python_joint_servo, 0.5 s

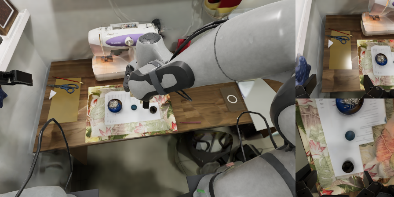R joints 16 1 14 -141 0 141 -49, 413 -67 137, 0 0 -100, 98 -21 0, 88. L joints 4 -63 6 -161 0 126 8, 352 354 392, 48 -2 -88, -2 -100 1, 88. Camera -18 6 817, 54 -9 -84, -13 -99 3
right.servo_j([0.276, 0.012, 0.248, -2.456, -0.007, 2.462, -0.849])
right.gripper.move(0.088)
left.servo_j([0.075, -1.098, 0.104, -2.802, 0.008, 2.194, 0.141])
left.gripper.move(0.088)

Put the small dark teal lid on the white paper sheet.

right.servo_j([0.274, 0.018, 0.251, -2.439, -0.002, 2.448, -0.852])
